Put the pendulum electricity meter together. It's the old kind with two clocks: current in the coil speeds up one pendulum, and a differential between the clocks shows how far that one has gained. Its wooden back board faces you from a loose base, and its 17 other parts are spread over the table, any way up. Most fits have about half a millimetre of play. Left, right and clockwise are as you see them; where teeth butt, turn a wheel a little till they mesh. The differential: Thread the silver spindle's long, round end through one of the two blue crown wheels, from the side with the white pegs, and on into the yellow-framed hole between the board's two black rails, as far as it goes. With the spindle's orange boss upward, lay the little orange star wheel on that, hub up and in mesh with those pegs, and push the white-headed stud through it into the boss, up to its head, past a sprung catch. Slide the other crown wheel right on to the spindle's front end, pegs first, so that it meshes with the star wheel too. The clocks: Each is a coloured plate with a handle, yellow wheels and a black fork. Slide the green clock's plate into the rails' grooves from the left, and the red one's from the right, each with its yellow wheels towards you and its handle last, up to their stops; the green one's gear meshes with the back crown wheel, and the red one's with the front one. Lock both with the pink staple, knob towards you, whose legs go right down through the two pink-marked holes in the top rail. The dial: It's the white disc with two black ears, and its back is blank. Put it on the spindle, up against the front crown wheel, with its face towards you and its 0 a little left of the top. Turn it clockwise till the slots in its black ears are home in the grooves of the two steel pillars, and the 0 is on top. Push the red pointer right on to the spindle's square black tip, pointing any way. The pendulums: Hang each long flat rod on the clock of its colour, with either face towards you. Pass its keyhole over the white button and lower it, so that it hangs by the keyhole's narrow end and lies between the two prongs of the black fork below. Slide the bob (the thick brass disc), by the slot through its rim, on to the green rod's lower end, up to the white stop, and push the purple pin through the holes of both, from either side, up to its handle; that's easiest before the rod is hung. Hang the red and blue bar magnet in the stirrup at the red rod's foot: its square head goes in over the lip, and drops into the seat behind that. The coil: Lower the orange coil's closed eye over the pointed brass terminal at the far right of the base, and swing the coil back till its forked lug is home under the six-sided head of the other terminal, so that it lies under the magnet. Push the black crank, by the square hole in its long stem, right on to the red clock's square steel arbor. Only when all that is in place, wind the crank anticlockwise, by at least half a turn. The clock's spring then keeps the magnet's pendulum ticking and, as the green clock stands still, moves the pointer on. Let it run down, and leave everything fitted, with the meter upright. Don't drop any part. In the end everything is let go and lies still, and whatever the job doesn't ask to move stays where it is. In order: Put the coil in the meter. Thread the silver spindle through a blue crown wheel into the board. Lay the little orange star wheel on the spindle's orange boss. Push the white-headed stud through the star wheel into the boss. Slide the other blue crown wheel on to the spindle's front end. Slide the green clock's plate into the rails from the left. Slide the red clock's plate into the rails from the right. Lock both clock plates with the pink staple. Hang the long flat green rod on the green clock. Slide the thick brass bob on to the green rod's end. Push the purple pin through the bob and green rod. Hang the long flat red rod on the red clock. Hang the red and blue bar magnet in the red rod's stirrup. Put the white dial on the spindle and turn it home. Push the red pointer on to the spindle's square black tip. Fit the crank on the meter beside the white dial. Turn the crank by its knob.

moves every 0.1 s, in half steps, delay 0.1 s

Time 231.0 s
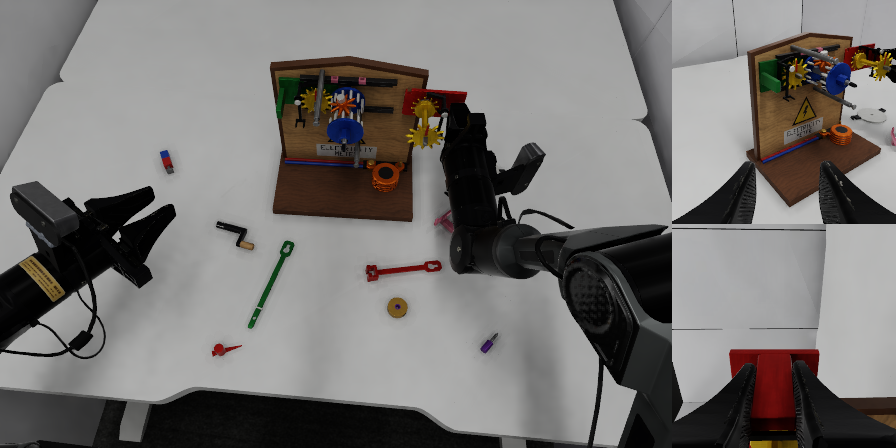C560 R545634367501501600499600499018 L448625323564517575576499435032

R487500507
R485502508500496498490
R485506508
R489510507
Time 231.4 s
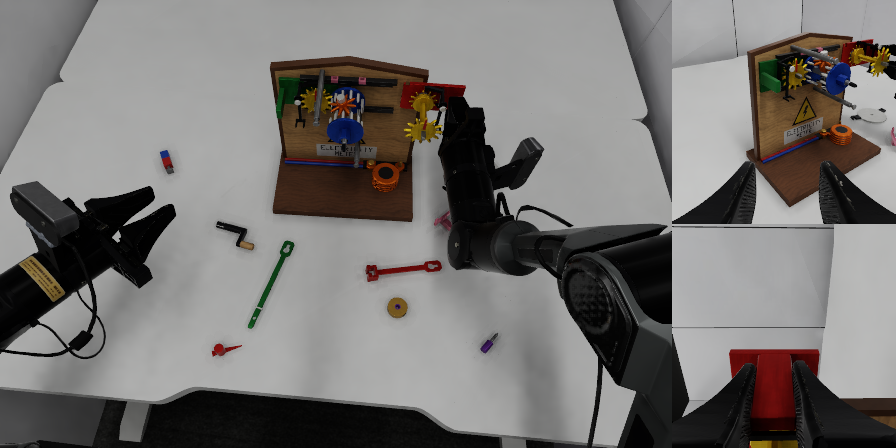C560 R544632368500499600499600501018 L448625323564517575576499435032

R490514505
R492518503496498498490
R494520501494498499490
R494518501494498499490
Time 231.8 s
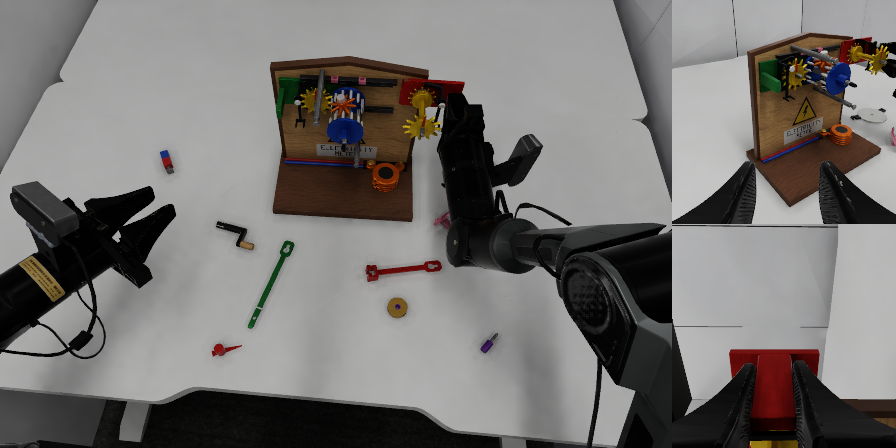C560 R544631369500498600499600502018 L448625323564517575576499435032

R494514501
R496510500
R498504500
hold
